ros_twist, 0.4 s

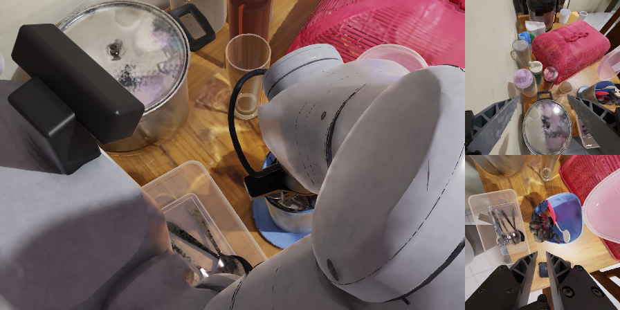R 254 -95 238, 12 4 -99, 90 -42 9, 13. L 353 293 419, 54 -17 -82, -27 -96 2, 83. Camera -38 -258 971, 33 32 -89, 70 -72 0

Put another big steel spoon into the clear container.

right_twist: {linear: {x: 0.037, y: 0.037, z: 0.035}, angular: {x: -0.28, y: -0.18, z: -0.15}}
right_gripper: {position: 0.013}
left_twist: {linear: {x: 0.000, y: 0.000, z: 0.000}, angular: {x: 0.00, y: 0.00, z: 0.00}}
left_gripper: {position: 0.083}
